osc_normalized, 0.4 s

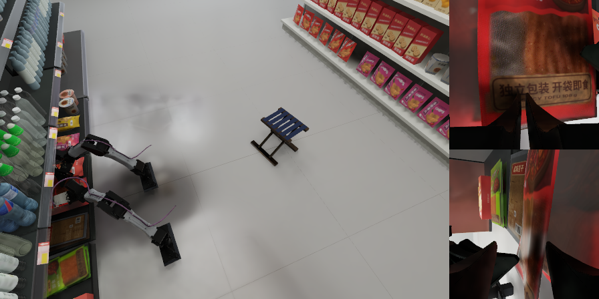R 479 -326 113, 62 72 -31, 1 -40 -91, 55. L 432 -244 99, 72 -46 -51, -5 -77 63, 4. Camera -166 713 1386, -25 -54 -80, -91 42 0

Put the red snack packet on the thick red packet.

[0.032, -0.236, 0.005, -0.039, -0.019, 0.006, -0.43, -0.003, -0.001, -0.005, 0.001, 0.002, -0.007, 0.90]
